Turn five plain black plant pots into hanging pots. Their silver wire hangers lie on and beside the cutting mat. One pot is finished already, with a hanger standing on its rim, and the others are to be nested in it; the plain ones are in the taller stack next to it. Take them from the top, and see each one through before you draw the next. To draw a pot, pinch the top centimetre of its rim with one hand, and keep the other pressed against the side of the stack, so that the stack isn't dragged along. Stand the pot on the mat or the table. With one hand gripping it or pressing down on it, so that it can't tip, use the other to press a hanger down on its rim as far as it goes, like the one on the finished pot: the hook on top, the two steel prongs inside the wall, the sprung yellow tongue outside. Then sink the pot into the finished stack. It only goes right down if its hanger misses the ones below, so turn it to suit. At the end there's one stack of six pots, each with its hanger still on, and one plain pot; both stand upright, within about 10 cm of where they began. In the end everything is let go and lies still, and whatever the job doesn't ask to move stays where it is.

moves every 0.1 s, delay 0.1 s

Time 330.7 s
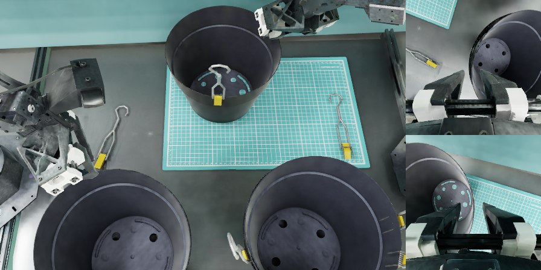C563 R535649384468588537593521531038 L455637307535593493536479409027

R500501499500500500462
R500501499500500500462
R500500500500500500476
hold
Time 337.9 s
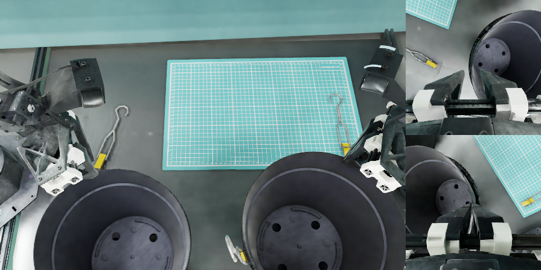C563 R554636308453588503552525582001 L455637307535593493536479409027

R502514501500501497500
R502512500500501497500
R501510501500501497500
R502510501500502497500
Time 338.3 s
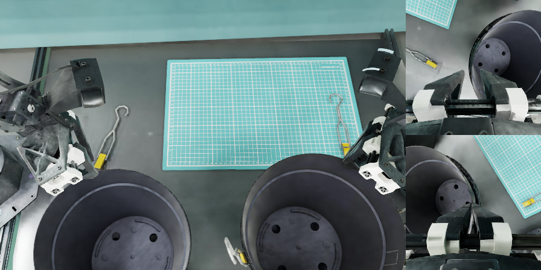C563 R554637307452588503551525582001 L455637307535593493536479409027

R502510501500502497500
R502510501500501497500
R502508501
R501505501
R501504500
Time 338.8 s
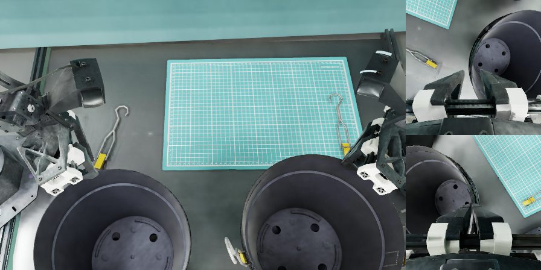C563 R555639308454589503553525581001 L455637307535593493536479409027

R501502500
R501502500
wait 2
R500501500500500499528
R500500500500500499528
R500494501500500500519
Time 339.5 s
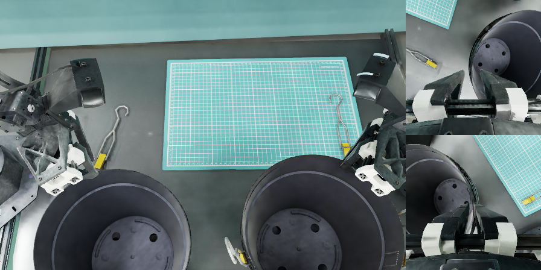C563 R555640307455589503553524581017 L455637307535593493536479409027

R500488502
R493479505
R486471507
R473473510500501503500
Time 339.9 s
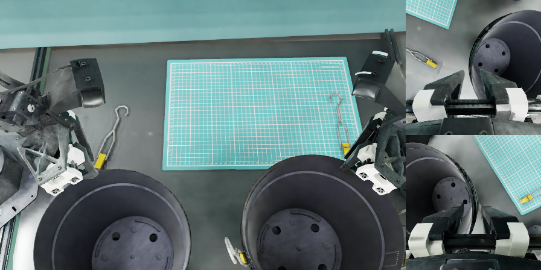C563 R555638308457590503553522582027 L455637307535593493536479409027

R464478510500500503500
R472484507
R472488506499499503500
R467489504499498504500
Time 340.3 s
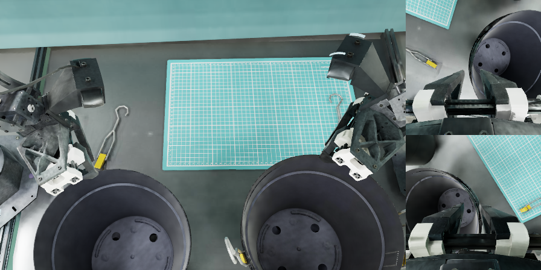C563 R546634311457590504552522582027 L455637307535593493536479409027

R461491504500497504500
R459493503500497505500
R460495501500495505500
R461496501500495506500
